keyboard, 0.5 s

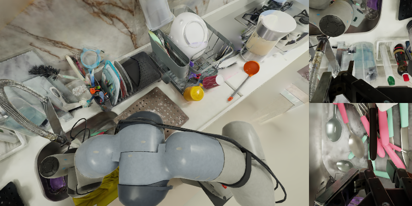R -435 907 61, -17 98 10, 70 19 -69, 29. L -450 420 -57, -29 88 38, -83 -3 -56, 88. Camera 1014, 0 90 44, 100 0 0

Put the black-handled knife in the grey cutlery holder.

R> a11 f44 w6 q1 x1
